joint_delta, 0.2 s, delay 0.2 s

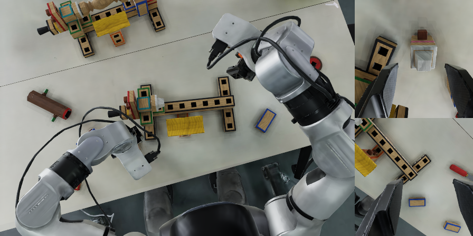R joints -149 -50 124 26 83 71 57, 326 -135 264, 27 15 -95, 68 -73 8, 50. L joints -102 73 -104 -17 0 -18 -66, 227 138 72, -1 0 -100, -34 94 0, 51. Camera 146 32 834, 16 -4 -99, -22 -98 0

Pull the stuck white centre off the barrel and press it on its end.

R500500500500500500500501 L522487490505526514525499
